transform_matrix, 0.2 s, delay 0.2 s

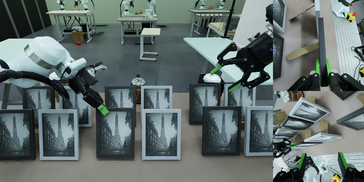R 373 -227 319, 23 52 -83, -43 -71 -56, 71. L 398 167 174, -37 -66 -65, -87 0 50, 14. Camera -68 47 565, 84 0 -54, 0 -100 0
right matrix: 0.872 -0.434 0.226 0.373 -0.485 -0.705 0.517 -0.227 -0.065 -0.561 -0.825 0.319; gripper: 0.071
left matrix: 0.332 -0.866 -0.374 0.398 -0.751 -0.003 -0.660 0.167 0.571 0.500 -0.651 0.174; gripper: 0.014

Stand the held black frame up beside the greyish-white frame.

right matrix: 0.873 -0.434 0.223 0.371 -0.483 -0.706 0.518 -0.278 -0.067 -0.560 -0.826 0.319; gripper: 0.072
left matrix: 0.368 -0.851 -0.374 0.398 -0.741 -0.026 -0.671 0.165 0.562 0.524 -0.640 0.166; gripper: 0.004
